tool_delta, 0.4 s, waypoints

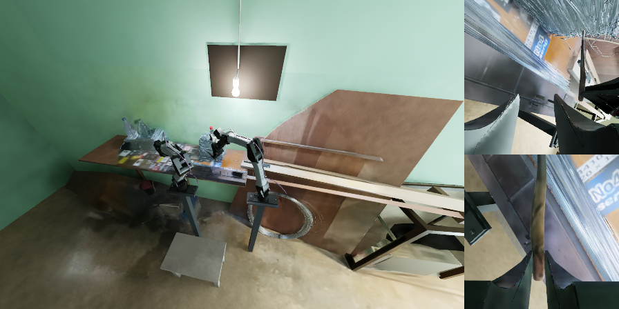R -142 752 891, -58 80 17, 68 35 65, 12. L -373 730 880, 46 55 70, 57 -79 24, 38. Camera 934, 0 63 77, 100 0 0

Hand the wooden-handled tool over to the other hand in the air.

R501499510499499501488 L453541514491493478501
